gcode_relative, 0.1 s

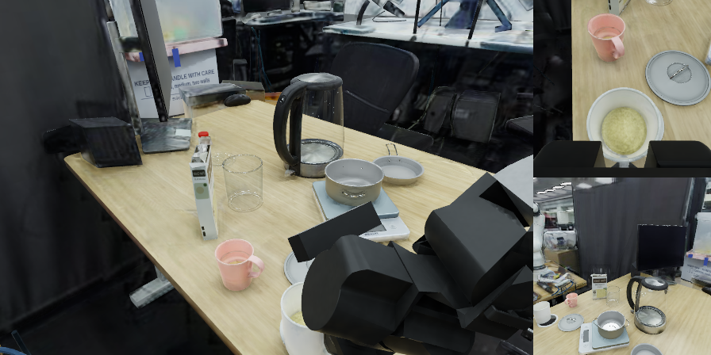R 357 309 57, 71 -14 -69, -18 -98 2, 7. Camera 207 536 443, 66 -57 -50, -67 -74 -4

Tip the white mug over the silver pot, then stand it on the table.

G91 G1 X0.3 Y-0.3 Z0.2 A0.0 B0.0 C0.0 S30.3
